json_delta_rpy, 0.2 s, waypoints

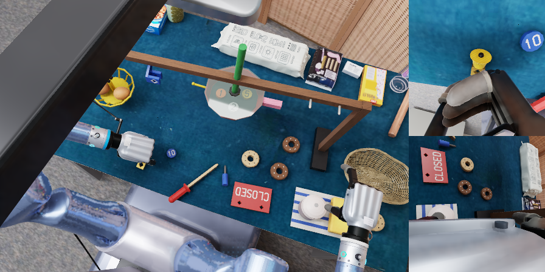R 305 -392 225, 40 50 -77, 88 2 47, 99, tips -22 47 137, -29 165 135, -29 83 76, -47 87 73, -63 88 64. L 223 174 59, -23 6 -97, 12 -99 -9, 36, tips 32 81 134, 38 136 133, 36 85 76, 53 87 71, 70 91 66. Camera 21 -129 1083, 32 13 -94, 36 -93 0

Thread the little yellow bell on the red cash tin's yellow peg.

{"right": {"thumb": {"thumb_x": 0.0, "thumb_y": -0.1, "thumb_z": 0.0}}, "left": {"position": {"x": -0.3, "y": -2.8, "z": -4.9}, "rotation": {"roll": 0.1, "pitch": 0.9, "yaw": -0.1}, "grip": 0.45, "thumb": {"thumb_x": 0.0, "thumb_y": 0.1, "thumb_z": 0.0}, "index": {"index_x": 0.0, "index_y": -0.2, "index_z": 0.0}}}
